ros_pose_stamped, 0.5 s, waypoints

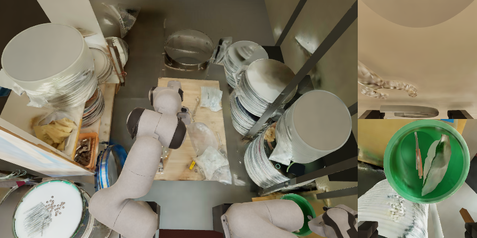R 29 -616 123, 38 18 -91, -42 91 0, 78. L 470 94 70, -79 1 -61, -1 -100 0, 55. Camera -13 57 1205, 44 0 -90, 2 -100 0
right_pose: {position: {x: 0.0290, y: -0.6156, z: 0.1228}, orientation: {x: -0.211, y: 0.954, z: 0.047, w: 0.208}}
right_gripper: {position: 0.0780}
left_pose: {position: {x: 0.4699, y: 0.0937, z: 0.0695}, orientation: {x: -0.897, y: 0.002, z: 0.443, w: 0.002}}
left_gripper: {position: 0.0550}

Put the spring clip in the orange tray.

right_pose: {position: {x: 0.0290, y: -0.6156, z: 0.1229}, orientation: {x: -0.211, y: 0.954, z: 0.048, w: 0.207}}
left_pose: {position: {x: 0.4692, y: 0.0929, z: 0.0660}, orientation: {x: -0.899, y: 0.003, z: 0.438, w: 0.002}}
left_gripper: {position: 0.0472}
